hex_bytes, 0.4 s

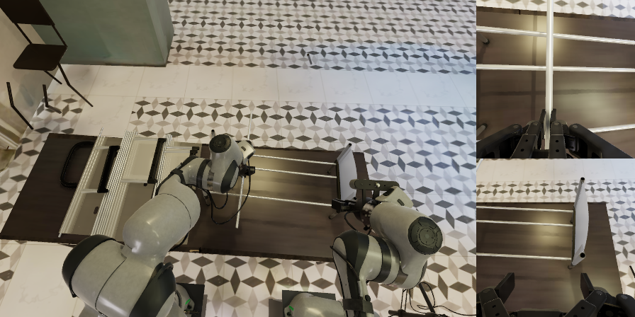R 394 785 261, 5 87 49, 100 -2 -7, 90. L 44 960 438, 24 96 14, 97 -23 -11, 10. Camera 1175, 2 88 48, 100 -2 0

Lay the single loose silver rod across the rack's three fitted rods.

8008008008008008000007AD7C298E7FA7FA7F6FFF
